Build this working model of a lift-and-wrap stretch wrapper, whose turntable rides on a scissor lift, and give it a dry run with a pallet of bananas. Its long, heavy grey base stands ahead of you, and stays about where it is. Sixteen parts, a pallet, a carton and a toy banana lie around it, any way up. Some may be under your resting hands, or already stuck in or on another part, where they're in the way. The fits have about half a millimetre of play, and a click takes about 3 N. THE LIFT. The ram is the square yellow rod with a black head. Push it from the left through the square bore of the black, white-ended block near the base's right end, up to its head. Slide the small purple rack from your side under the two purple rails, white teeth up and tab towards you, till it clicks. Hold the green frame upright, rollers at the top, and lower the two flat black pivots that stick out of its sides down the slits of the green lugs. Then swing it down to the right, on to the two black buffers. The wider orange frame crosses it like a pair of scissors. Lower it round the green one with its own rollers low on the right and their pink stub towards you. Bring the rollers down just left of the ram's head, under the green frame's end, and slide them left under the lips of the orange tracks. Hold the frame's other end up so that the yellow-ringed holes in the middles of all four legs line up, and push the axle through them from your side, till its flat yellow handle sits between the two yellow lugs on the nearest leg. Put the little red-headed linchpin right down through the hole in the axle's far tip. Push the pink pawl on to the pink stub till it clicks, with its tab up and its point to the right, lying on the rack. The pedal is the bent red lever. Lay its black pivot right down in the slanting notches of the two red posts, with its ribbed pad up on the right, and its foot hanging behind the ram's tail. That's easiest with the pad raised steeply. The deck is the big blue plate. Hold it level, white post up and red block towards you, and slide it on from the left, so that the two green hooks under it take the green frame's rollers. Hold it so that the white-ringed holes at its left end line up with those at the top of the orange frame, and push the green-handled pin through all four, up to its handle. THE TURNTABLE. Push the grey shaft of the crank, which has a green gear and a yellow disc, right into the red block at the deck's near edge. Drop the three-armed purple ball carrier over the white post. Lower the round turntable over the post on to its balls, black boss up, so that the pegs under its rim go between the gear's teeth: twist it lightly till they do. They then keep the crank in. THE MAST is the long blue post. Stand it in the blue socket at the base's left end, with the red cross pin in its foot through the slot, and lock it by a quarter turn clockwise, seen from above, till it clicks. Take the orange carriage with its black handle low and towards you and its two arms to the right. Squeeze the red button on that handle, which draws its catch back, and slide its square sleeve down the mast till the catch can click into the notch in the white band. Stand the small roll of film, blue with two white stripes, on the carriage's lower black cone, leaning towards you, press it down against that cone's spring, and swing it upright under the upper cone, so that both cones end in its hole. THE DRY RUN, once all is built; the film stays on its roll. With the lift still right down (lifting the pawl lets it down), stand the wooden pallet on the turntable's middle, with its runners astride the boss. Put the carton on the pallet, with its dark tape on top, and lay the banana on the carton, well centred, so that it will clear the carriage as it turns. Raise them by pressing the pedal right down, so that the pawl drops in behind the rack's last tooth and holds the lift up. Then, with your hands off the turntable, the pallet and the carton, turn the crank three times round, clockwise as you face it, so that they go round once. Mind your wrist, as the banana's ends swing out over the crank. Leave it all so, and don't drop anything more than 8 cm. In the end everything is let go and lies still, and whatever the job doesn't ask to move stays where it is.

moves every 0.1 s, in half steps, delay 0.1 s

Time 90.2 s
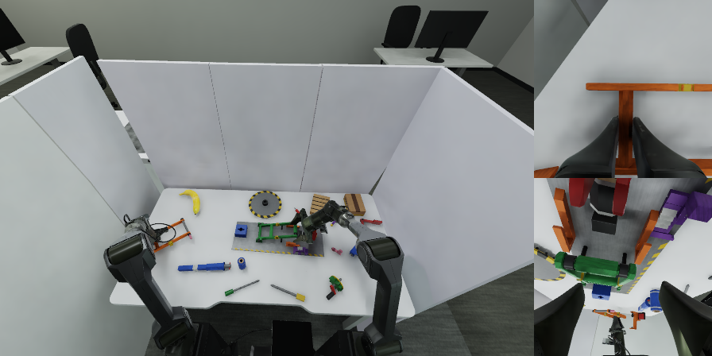C546 R530710368440580502515513402074 L376723368484596522582501557013

R489506422547426477492 L614446545512478501490
R494508422547424477494 L626472527505476498490
R497508425546424480491 L626508494496476495490
R500508426546422480494 L621532472489476494490
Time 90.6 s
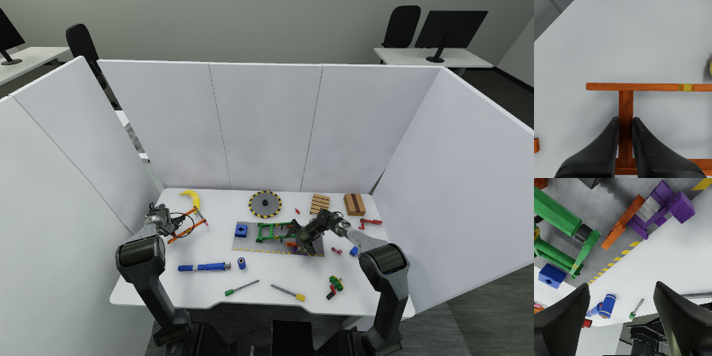C546 R527711354450586498554529421063 L397717376481595525577498564013

R504506430545422482492 L599542462488478497490
R507506431543420483494 L579542460489480500490
R511506432543420483492 L541540475493486503490
R512506433541420484494 L512542488496492502490
